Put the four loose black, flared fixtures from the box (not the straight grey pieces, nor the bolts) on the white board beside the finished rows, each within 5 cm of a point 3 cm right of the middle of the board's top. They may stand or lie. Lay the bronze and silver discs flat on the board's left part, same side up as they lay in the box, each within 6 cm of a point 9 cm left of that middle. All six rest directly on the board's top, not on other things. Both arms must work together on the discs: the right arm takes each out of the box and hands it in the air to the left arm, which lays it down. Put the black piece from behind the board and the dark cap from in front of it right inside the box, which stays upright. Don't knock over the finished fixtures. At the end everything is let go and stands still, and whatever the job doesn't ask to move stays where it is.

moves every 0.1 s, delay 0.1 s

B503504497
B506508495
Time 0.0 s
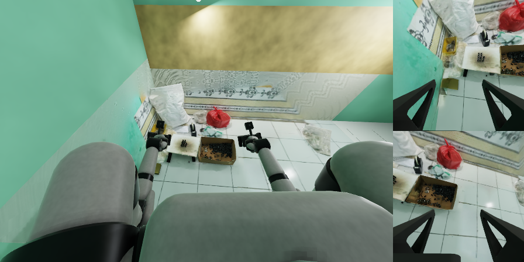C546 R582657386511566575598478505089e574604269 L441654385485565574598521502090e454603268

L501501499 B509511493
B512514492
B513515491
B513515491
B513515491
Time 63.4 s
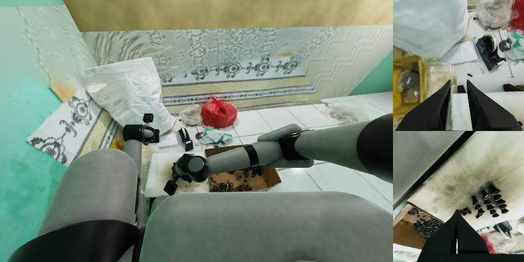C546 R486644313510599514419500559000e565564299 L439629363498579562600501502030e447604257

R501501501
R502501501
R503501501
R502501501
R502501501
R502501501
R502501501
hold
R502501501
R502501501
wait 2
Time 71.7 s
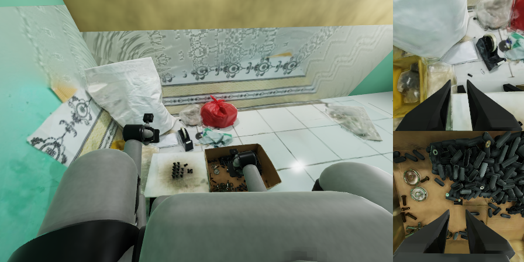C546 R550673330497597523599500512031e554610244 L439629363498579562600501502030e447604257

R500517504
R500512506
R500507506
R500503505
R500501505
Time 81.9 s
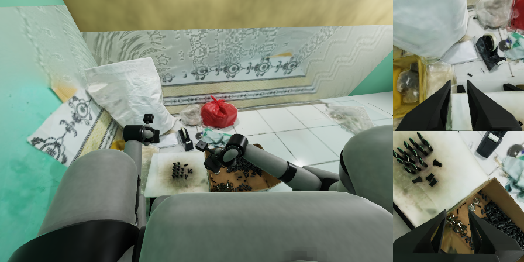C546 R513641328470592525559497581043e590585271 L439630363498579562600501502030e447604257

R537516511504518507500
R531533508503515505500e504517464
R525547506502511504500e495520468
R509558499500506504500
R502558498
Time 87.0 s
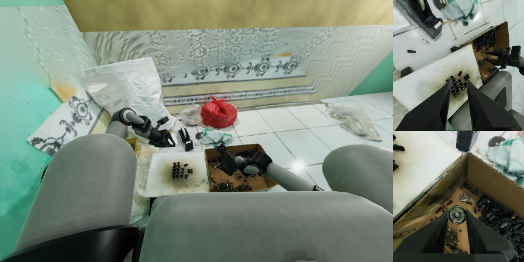C546 R529654333454581537566504575033e600586253 L468624344559580511579446470030e423583267

R490471500503488508490 L509501494494496494500e501503499
R492472503504490506490 L508502496496496495500
R490475506505490506490 L508501497496496495500
R481476502504486509490e508483512 L512500494494495493500e488488497
R474477502505483510490e505487515 L513500493493494492500e481480497
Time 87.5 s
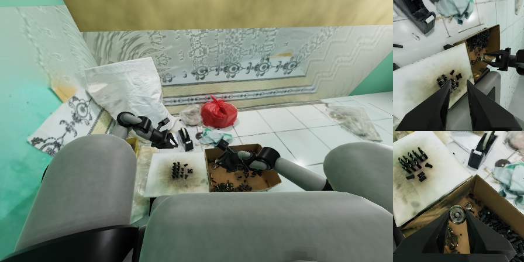C546 R523642333438573530550507586033e604580255 L473623341566574507574436478030e423583267

R474479505506484510490 L506500493493494495500
R473486504505485510490 L505498496494494495500
R467486502504484511490 L510499494493494493500
R467486503505484510490 L510500494493494493500e488483499
R470485504505485510490 L508500495494495495500e489482500
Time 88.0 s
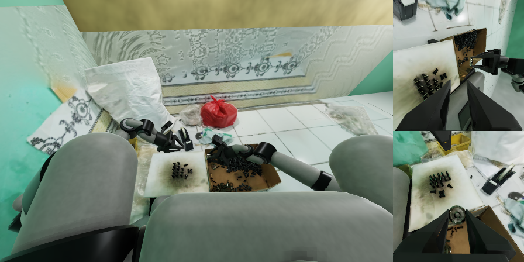C546 R510634334420559515523507597033e603578261 L480621337576565505565425492030e417576265

R479490502504490507490 L503498498497496497500
R483492502503492505490 L502498500498497497500
R483493500502492505490 L504500499497497497500
R484493502502493505490 L505500498497497497500e493482504
R486494501502494505490 L503502498498498498500e491478505
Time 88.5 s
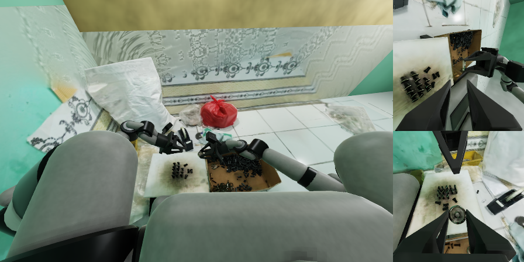C546 R500629334413549503505504600033e598582265 L484620335580560504560420499030e414571265

R489496500502495504490 L497499503
R491496500502496503490 L497500506500497500500
R491496501502496503490 L500504501498497499500
R491496501502496503490 L500505499498498499500e496484504
R491497500501496503490 L500504500498498499500e495479506
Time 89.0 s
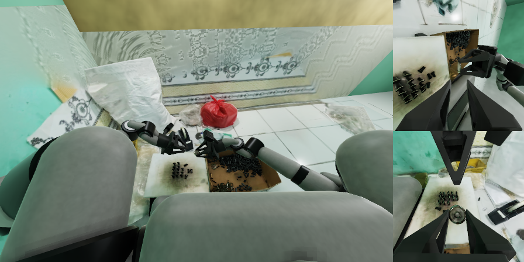C546 R496627335410545498498501600033e595584267 L486619334582558504558418501030e412565267

R493497499501497502490 L495501504
R496498500 L494499508501497501500
L497502503
L498504502
L498504501
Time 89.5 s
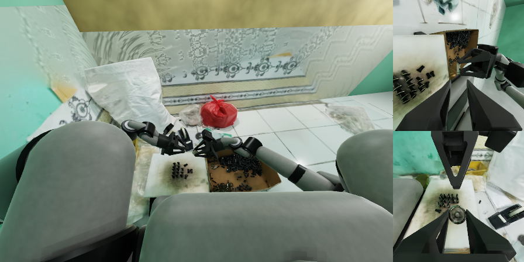C546 R494626335410543495495500600033e594585268 L485619334582558504558418502030e411560268

L499503501
L499503501
L498504501
L498504501
L498503501
L498503501
L498504501
L498504502
L498503502
L506508503
L513514504
L517516504
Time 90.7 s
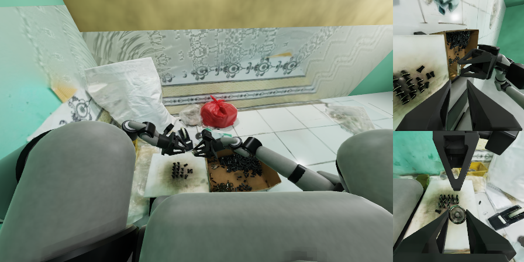C546 R494626335410543495495500600033e594584268 L486620334582557504557418502030e411560268

L515515504e507501510
L511514504e505495510
L507509506
L503502509
L501504504
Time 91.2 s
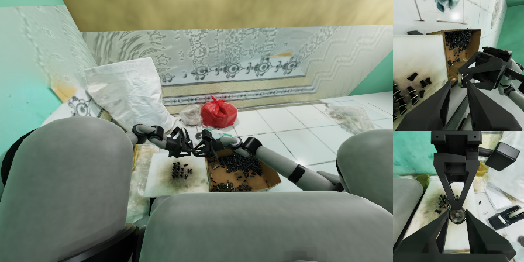C546 R494626335410543495495500600033e594584268 L493625335582557504557418503030e414562272

L499505502500498501470
L499504502500498501470
L499504501500499500484
L499504501500499500494
L499504501500499501494
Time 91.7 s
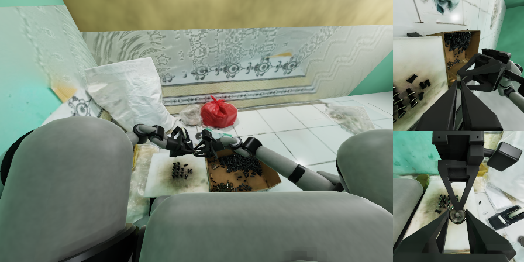C546 R494626335410543495495500600033e594584268 L493625335582557505557418503007e415562272

L499504501500499501494
R500502500500500500518 L498503501
R500501500500500500518 L498504501
R500501500500500500517 L499503501
L499503501
L499503501
L499503501
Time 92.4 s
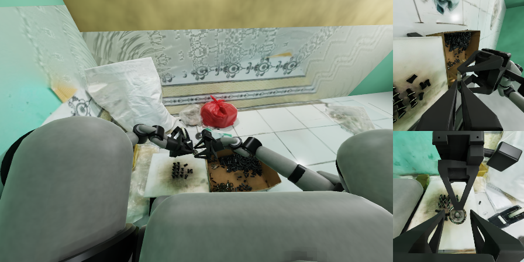C546 R494626335410543495495500600049e594584268 L493625335582557505557418503007e414562272

L499503501
R512496501 L490497500
R524491501 L481490499
R541500507501500493496 L466490497499500503494
R552512512501501487500 L458492497500501504494e487470494
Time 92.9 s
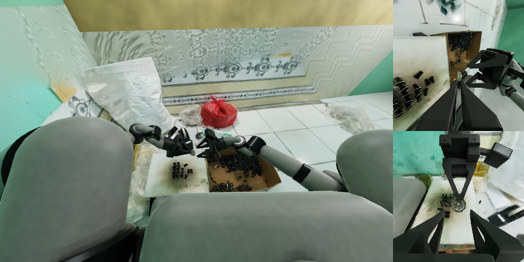C546 R499624335410543494494500600049e597582268 L488624335580559506559419504007e413559271

R550524514501501482500 L449504496500500508494e489472493
R547533516501501479500 L443514495499500512494
R542543515500501479500 L441520493498500513494
R537547513500501481500 L443519494499500513494
R528555509500501486500 L448525493499499512494
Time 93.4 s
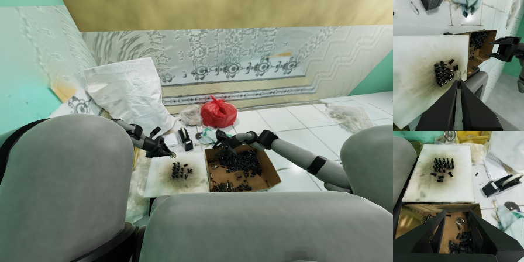C546 R521637342427569497494498600045e601575270 L464627333570571505571430503007e408549267

R517558505500501491500 L452530493498499510494
R506560502500500496500 L472532494498499505494
R498561497 L490530497
R495550497 L503517500
R496536500 L504506502
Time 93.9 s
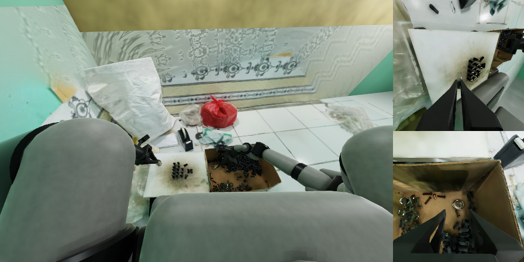C546 R529666343437578496494500600045e593583272 L448640330560580504579439505007e408551266

R498516504 L499501503
R498503506 L498500503
R500500504 L498500503
R501500504 L498500503
R502500504 L498500503
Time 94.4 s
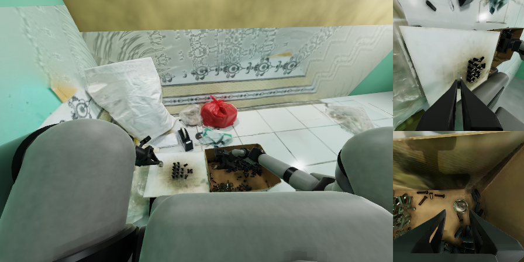C546 R528673342436577495494501600045e588587273 L449641329561579504579439505007e408552266

R501500504 L498500502
R501501504 L498500502
R501501504 L499500503
R501500504 L499500503
R502500503 L499500503
R503501503 L498500502
R502501503 L498500502
R502501504 L499500502
R495508505 L499508503
R489515507 L499516503
R486515506 L500517502
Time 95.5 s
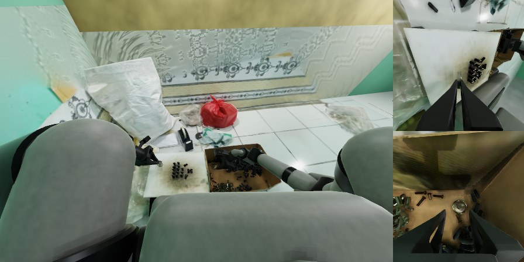C546 R527675343437577495493501600045e586588274 L448642330560580504579439505007e408553266

R487511506501502501500 L504515500
R494507506502503501500 L501508501
R499506504 L500503502
R502504504 L500501502
R503505503 L500501502
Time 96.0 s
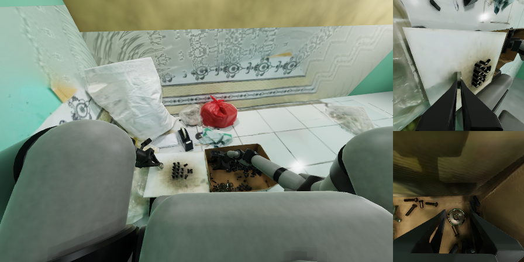C546 R522678344436577496494500600045e581590275 L448646330561579504579439505007e409556267

R502504502 L500501502
R502503502 L500502501
R501502502
R501502502
R501502502501501500460
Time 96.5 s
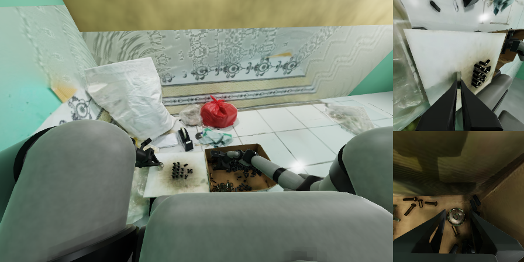C546 R522679344436577496494500600045e581590276 L448646331561579504579439505007e409556267

R502503502501501499460
R502502502501501500467
R502502502501502500468
R501502502501501500468
R510494502 L500501500500500500536
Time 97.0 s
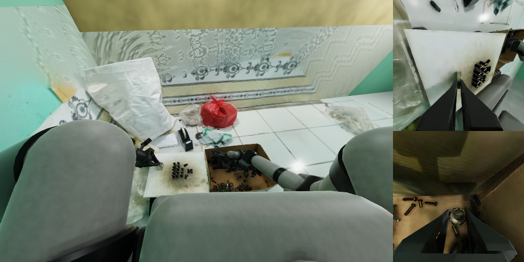C546 R522679344436577496494500600033e582590275 L448646331561579504579439505007e409556267

R518485503 L499501500500500500536
R521474502500502501490 L498501500500500500529
R520470500499502502490 L496501500500500500509
R514474498499501502490 L496501499
R511474497499500503490 L494501498
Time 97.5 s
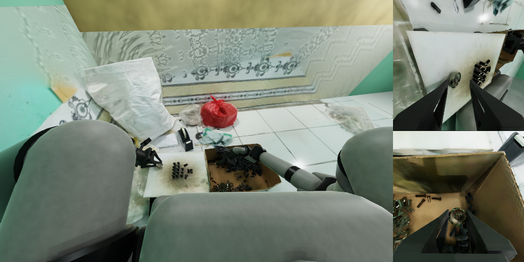C546 R528667345433574498495498600033e590586272 L448646331561579505579438505042e409556267

R509470495498500505490 L493502498
R509466496499500506490 L492502498
R509480499 L494502497
R504480500500502504490 L494494496
R497472497499501507490 L491487495499501500500
